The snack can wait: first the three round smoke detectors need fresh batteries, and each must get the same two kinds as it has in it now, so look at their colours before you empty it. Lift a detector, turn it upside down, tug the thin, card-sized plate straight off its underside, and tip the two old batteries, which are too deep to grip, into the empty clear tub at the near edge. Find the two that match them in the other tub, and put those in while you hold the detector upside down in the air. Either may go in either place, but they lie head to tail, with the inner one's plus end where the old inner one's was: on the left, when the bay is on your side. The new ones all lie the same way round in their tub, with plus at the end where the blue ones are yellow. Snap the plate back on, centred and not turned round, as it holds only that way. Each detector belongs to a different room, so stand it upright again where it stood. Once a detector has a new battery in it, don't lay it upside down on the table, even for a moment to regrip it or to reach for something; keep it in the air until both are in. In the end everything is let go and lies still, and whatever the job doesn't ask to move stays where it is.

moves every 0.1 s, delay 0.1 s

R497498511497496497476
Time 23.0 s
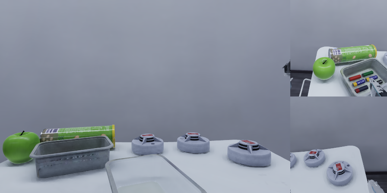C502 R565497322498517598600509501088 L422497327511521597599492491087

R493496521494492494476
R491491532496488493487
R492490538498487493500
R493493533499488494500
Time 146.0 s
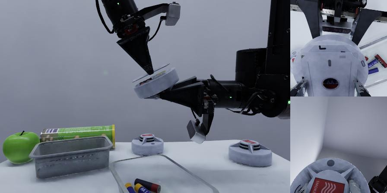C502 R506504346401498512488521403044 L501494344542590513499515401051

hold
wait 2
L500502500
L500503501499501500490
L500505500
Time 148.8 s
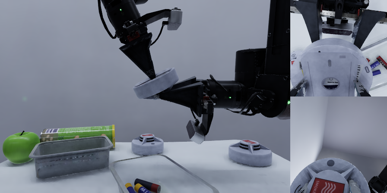C502 R505504346401497512488521403044 L502497345542590512497515401051

hold
L500500500499500500518
L500500500499500500518
L500500499500500500515
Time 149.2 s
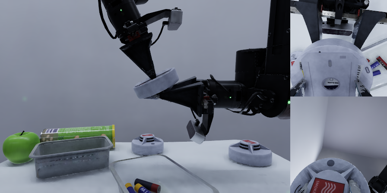C502 R505504346401498512488521403044 L502497345542590512497514401053

hold
L496493498
L492486497
L479479498
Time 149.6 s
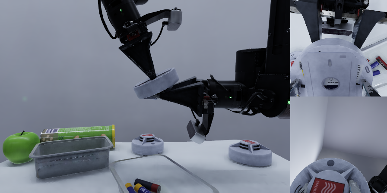C502 R505504346401498512488520403044 L502496345542590511497514401068

L470475499
R500500509507505498490 L456482503
R499501517514510497490 L449491505
R498503532525518492490 L455497504
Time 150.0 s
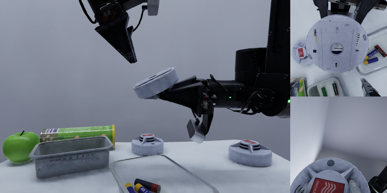C502 R505504347401498515485526404044 L489488346543589513499514401068

R498505542533523488490 L466498503
R501508544536525483490 L484498498
R504510541535524480490 L495499497
R507512538533521474490 L500499497
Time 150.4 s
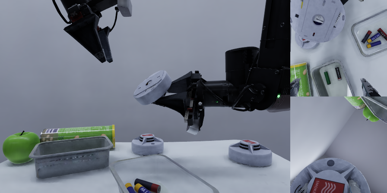C502 R505506360407502538470558424044 L478488348542590513499514401068

R509512537533521470490 L500500497
R512512534531519467490 L500500497
R513512530528517466490 L500499497
R516512527526514462490 L500499498
